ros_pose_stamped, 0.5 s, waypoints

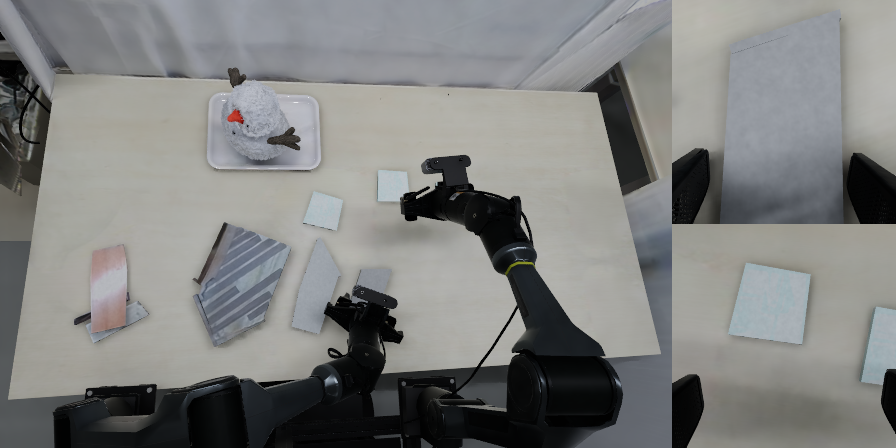R 407 -290 137, 41 9 -91, 17 -98 -2, 95. L 196 -172 22, 49 -18 -85, -37 -93 -2, 76. Camera 154 -1 871, 25 -13 -96, -1 -99 13
right_pose: {position: {x: 0.4074, y: -0.2904, z: 0.1368}, orientation: {x: -0.973, y: -0.084, z: -0.213, w: 0.027}}
right_gripper: {position: 0.0949}
left_pose: {position: {x: 0.1961, y: -0.1725, z: 0.0221}, orientation: {x: 0.944, y: -0.184, z: 0.269, w: 0.044}}
left_gripper: {position: 0.0763}

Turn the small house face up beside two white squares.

right_pose: {position: {x: 0.3642, y: -0.3085, z: 0.1964}, orientation: {x: -0.942, y: -0.142, z: -0.300, w: 0.040}}
right_gripper: {position: 0.0955}
left_pose: {position: {x: 0.1989, y: -0.1745, z: 0.0222}, orientation: {x: 0.945, y: -0.182, z: 0.266, w: 0.052}}
left_gripper: {position: 0.0212}
